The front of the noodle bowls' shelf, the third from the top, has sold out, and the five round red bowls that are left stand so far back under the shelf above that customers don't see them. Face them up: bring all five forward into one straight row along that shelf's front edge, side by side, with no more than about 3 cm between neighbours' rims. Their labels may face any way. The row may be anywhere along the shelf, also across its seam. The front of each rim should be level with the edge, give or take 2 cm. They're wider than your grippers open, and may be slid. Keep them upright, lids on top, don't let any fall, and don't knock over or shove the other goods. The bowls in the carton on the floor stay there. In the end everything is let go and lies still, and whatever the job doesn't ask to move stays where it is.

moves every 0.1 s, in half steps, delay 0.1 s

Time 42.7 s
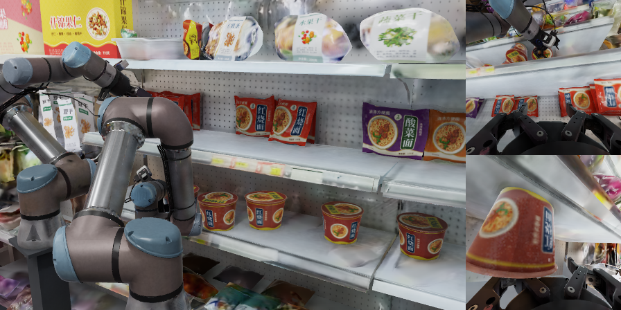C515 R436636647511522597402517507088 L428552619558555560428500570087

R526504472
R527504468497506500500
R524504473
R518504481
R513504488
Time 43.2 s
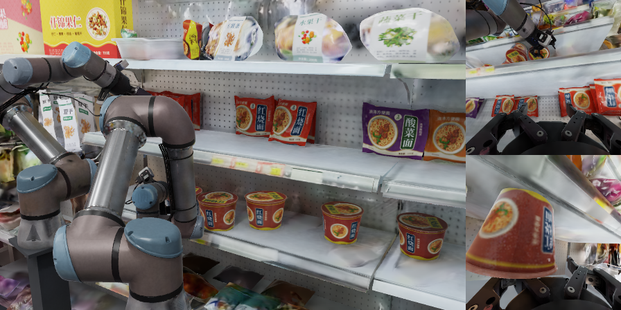C515 R439636643513522597402517509088 L428552619558555560428500570087

R507468459500504503500
R503434428504504507500
R499400399505504512500
R496372381509504513500
R497392404506502510500
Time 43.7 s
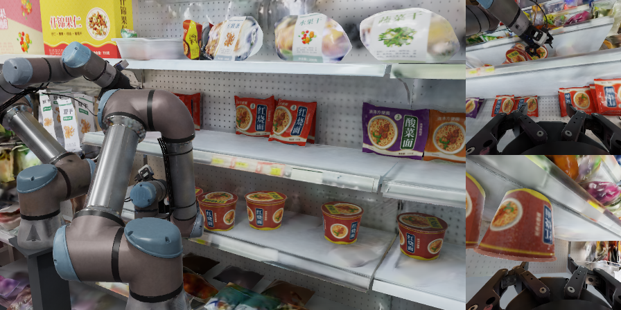C515 R440631635514522597402514511088 L428552619558555560428500570087

R497388398506502510500
R496384394506502510500
R496406415505502509500
R498430438505502506500
R499458463
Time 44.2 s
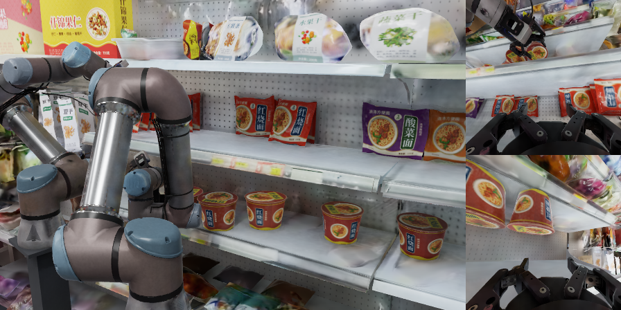C515 R439615620514520597401508512088 L428552619558555560428500570087

R500476482
R500486492
R502490496
R500492497
R500494500
